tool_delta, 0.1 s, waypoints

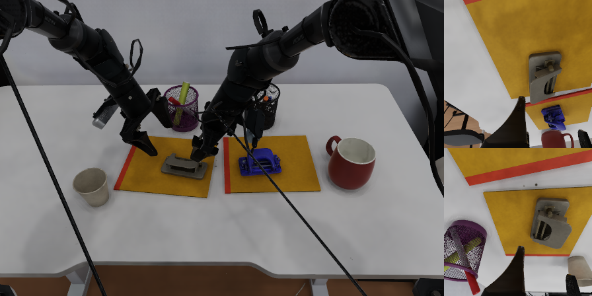R -50 501 509, -43 89 15, -20 6 -98, 79. L -146 506 532, 41 91 -8, 28 -4 96, 79. Camera 603, -1 71 70, 100 1 0

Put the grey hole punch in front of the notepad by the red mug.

R502504504496499507501 L497497502502495495501
